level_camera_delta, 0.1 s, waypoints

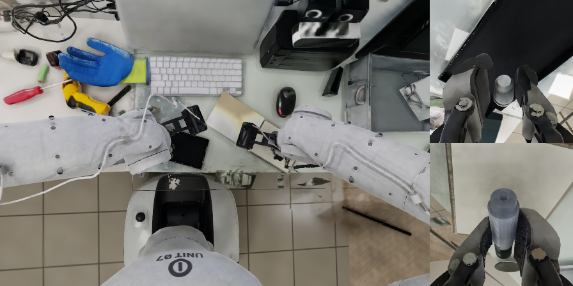R 274 674 17, 14 99 -5, 30 1 95, 20. L -50 677 26, 11 99 5, 41 -1 -91, 20. Camera 724, 13 99 3, 99 -13 0

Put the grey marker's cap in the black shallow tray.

R508514500501500503480 L503516500500500500480
